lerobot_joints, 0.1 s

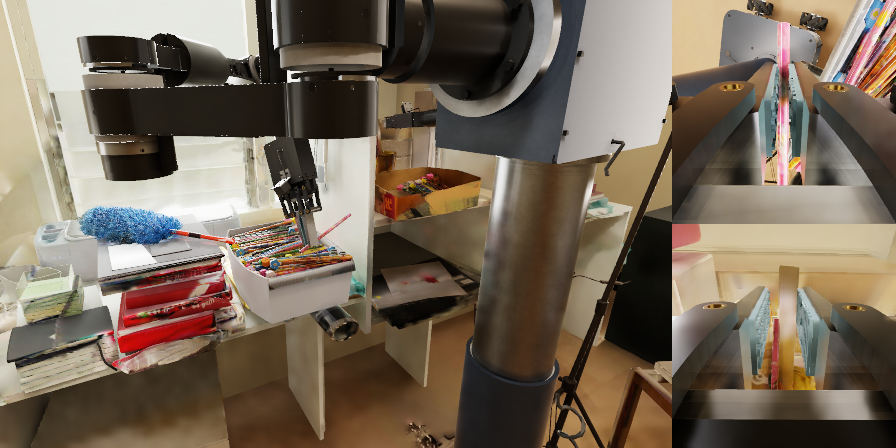R joints -14 54 -107 -7 83 93, 646 -261 421, 97 -21 -12, -21 -98 2, 17. L joints 1 56 -79 74 -102 30, 323 233 238, -36 -4 -93, 90 24 -36, 6. Camera -302 599 517, 78 -54 -33, -57 -82 0
{"right_j1.pos": -14.3, "right_j2.pos": 53.7, "right_j3.pos": -106.6, "right_j4.pos": -6.8, "right_j5.pos": 82.8, "right_j6.pos": 92.6, "right_grip.pos": 20, "left_j1.pos": 1.3, "left_j2.pos": 55.5, "left_j3.pos": -78.7, "left_j4.pos": 74.4, "left_j5.pos": -102.2, "left_j6.pos": 29.7, "left_grip.pos": 7}

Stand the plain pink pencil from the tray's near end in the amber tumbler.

{"right_j1.pos": -14.3, "right_j2.pos": 53.7, "right_j3.pos": -106.6, "right_j4.pos": -6.8, "right_j5.pos": 82.8, "right_j6.pos": 92.6, "right_grip.pos": 19, "left_j1.pos": 2.1, "left_j2.pos": 56.1, "left_j3.pos": -75.3, "left_j4.pos": 65.0, "left_j5.pos": -104.3, "left_j6.pos": 18.3, "left_grip.pos": 3}
